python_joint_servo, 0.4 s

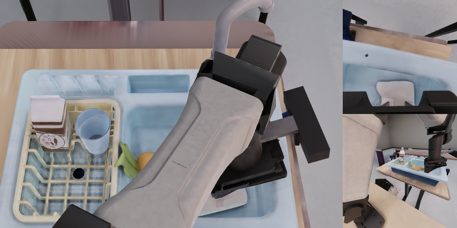R joints -27 118 99 -64 11 51, 357 -180 50, 2 -22 -98, -98 -20 2, 28. Camera 98 -117 686, 51 0 -86, 0 -100 0
arm.servo_j([-0.472, 2.068, 1.729, -1.111, 0.190, 0.884])
arm.gripper.move(0.028)

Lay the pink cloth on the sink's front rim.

arm.servo_j([-0.485, 2.077, 1.746, -1.076, 0.204, 0.887])
arm.gripper.move(0.030)
